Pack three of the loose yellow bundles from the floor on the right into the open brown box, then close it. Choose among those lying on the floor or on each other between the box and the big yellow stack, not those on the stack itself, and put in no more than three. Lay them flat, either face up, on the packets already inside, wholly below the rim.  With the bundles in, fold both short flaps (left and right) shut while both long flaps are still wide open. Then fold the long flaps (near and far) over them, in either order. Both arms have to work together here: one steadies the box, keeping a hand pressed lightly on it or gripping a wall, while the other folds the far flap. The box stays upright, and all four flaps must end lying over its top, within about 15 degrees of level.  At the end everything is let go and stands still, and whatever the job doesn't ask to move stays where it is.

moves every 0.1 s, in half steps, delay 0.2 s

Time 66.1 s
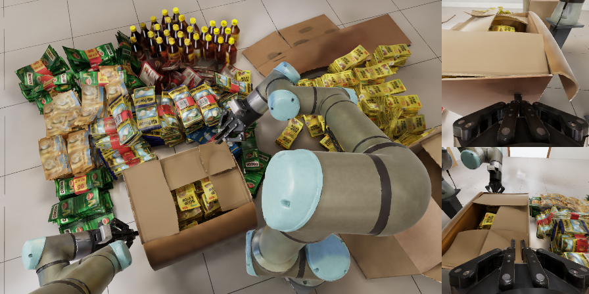C565 R494719358437570466453500588019 L433754285565571528539500408001

R442416551516500474540
R444416552516498474539
R444416552514500473527
R466448533508500484515
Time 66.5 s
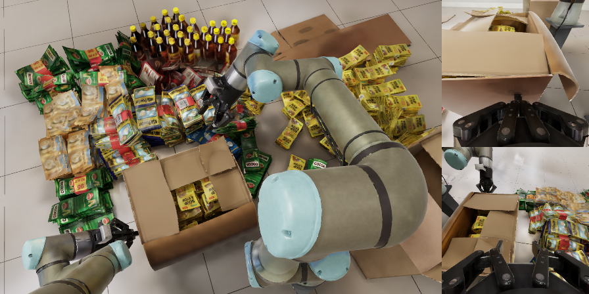C565 R484704368449582473453500588066 L433754285565571528539500408001

R485478512502500492500
hold
hold
hold
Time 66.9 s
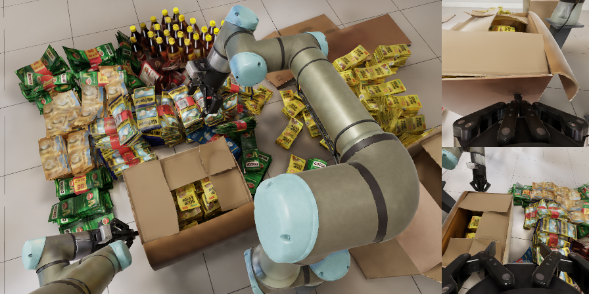C565 R478695373457587477453500588087 L433754285565571528539500408001

hold
L497500489
L493500477
L489500468
L491500473
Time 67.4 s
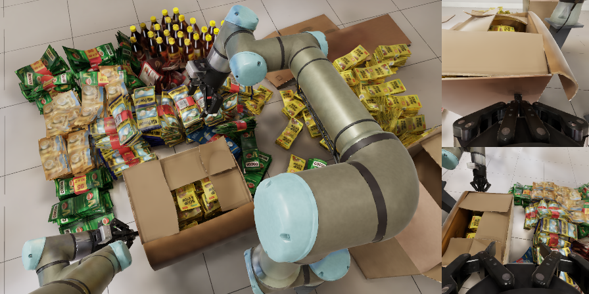C565 R478695373457587477453501588087 L433754284565571528539500408001

L500502474
L505504473
L510504469
L507504474
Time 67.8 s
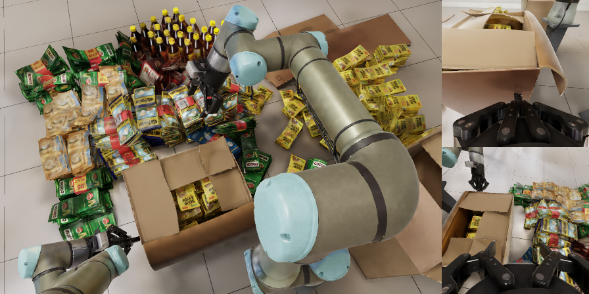C565 R478695373457587477453501588087 L432754279565571528539500408001

L509504475
L510504473
L512504470
L511504474
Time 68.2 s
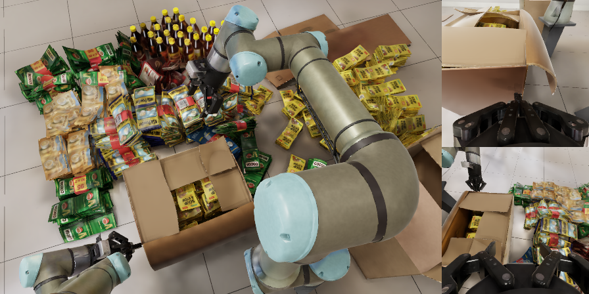C565 R478695373457587477453501588087 L434755274565571528539500408001

L511504474
L511504474
L512504470
L509504475
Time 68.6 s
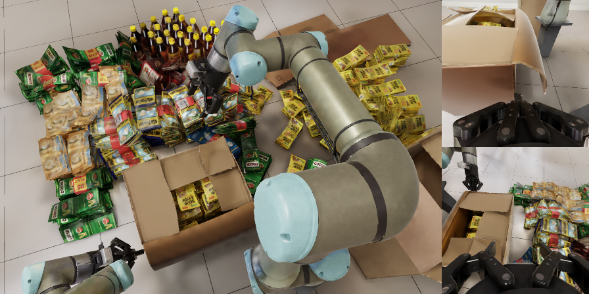C565 R478695373457587477453501588087 L437756269565571528539500408001

L515506479
L519508484
L527510484
L522508488
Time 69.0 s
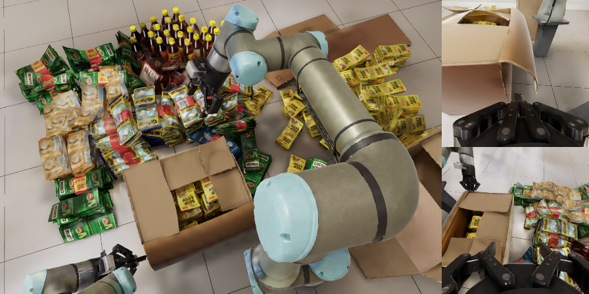C565 R478695373457587477453501588087 L439757265565571528539500408001

L525508497
L527508505
L531510510
L525508509
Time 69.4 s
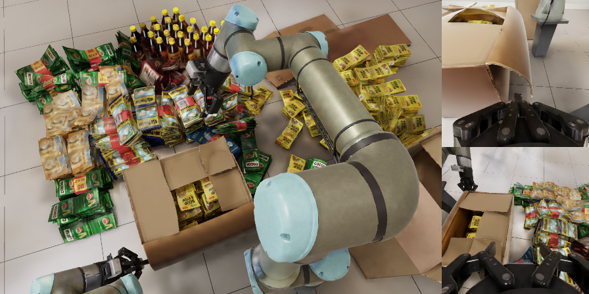C565 R478695373457587477453501588087 L442758263565571528539500408001

L521476489
L519444469
L521412454
L519410453
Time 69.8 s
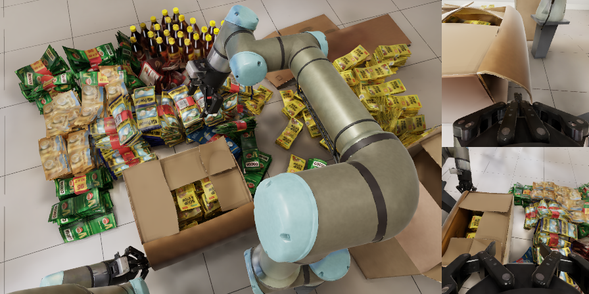C565 R478695373457587477453501588087 L447759264565571528539500408001

L512396470
L505390489
L489394526
L480406548
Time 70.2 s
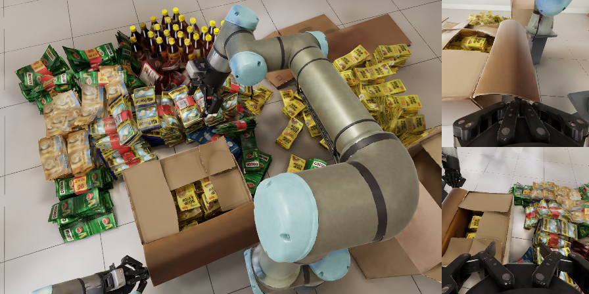C565 R478695373457587477453501588087 L451740256565571527539500408000

L476440554
L483466539
L488488528
L489488529
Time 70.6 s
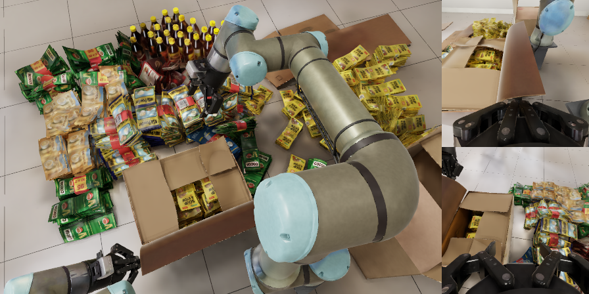C565 R478695373457587477453501588087 L448725264565571528539500408000

L491490523
L491492523
L489492526
L488490530
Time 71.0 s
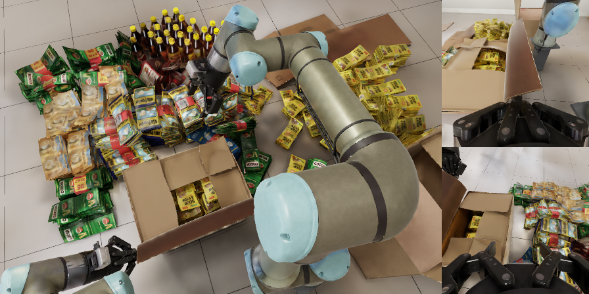C565 R478695373457587477453501588087 L446724268565571528539500408000

L487490532
L492494521
L492498521
L491502523
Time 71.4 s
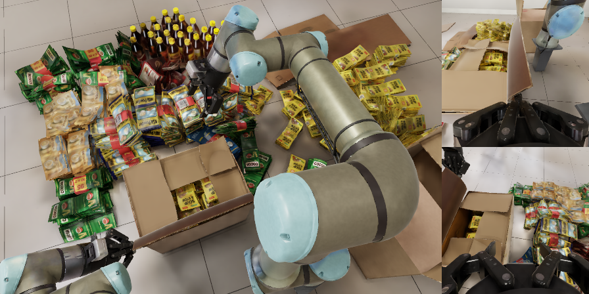C565 R478695373457587477453501588087 L444722273565571528539500408000

L487502532
L488502528
L489502529
L491504530
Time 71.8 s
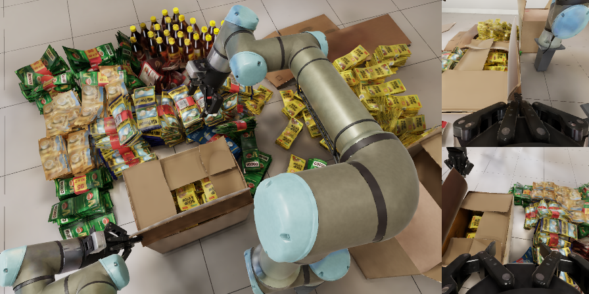C565 R478695373457587477453501588087 L442723277565571528539500408000

L491506534
L492506532
L495504523
L496506521
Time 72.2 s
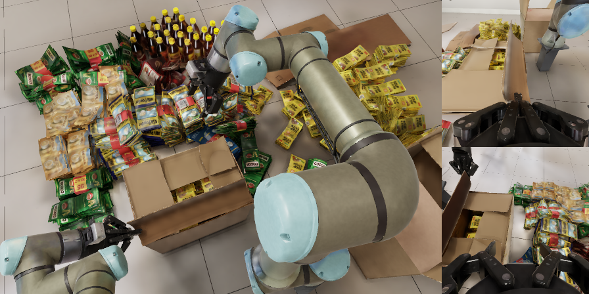C565 R478695373457587477453501588087 L440723283565571528539500408000

L495508523
L491512530
L491512530
L494510525
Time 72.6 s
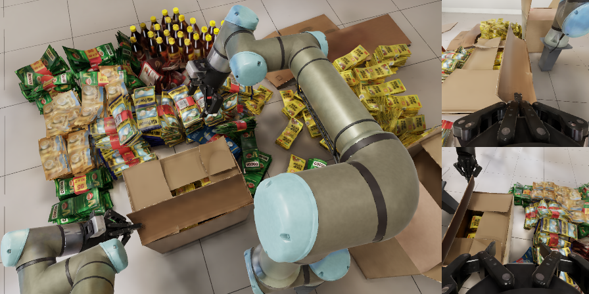C565 R478695373457587477453501588087 L439725287565571528539500408000

L494514522
L494518522
L490522524
L491520523
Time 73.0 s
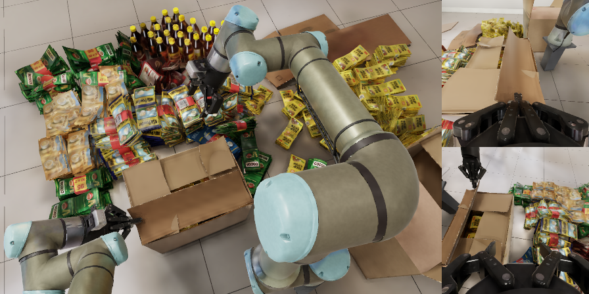C565 R478695373457587477453501588087 L438727290565571528539500408000

L492522516
L495524511
L499516506
L501508503
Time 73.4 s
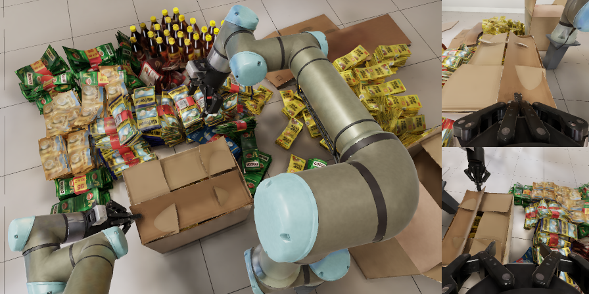C565 R478695373457587477453501588087 L437731294565571528539500408000

L472466488
L445432475
L424406482502500501540
L430414492500500500540
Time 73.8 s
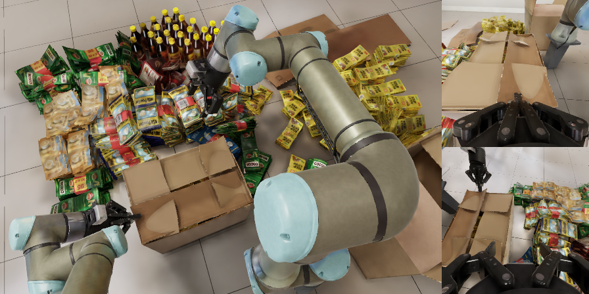C565 R478695373457587477453501588087 L434730294565571527539500408000

L432420503500500500540
L433420501500500500540
L433420501502500501540
L432420500501500503540
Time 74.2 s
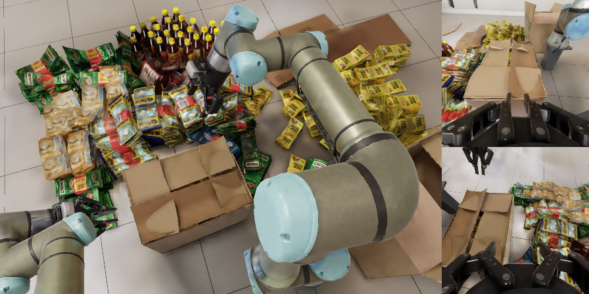C565 R478695373457587477453501588087 L423716292565571527539499408028

L455448500501498503535
L481476500500500500522
L501500498500500500508
hold
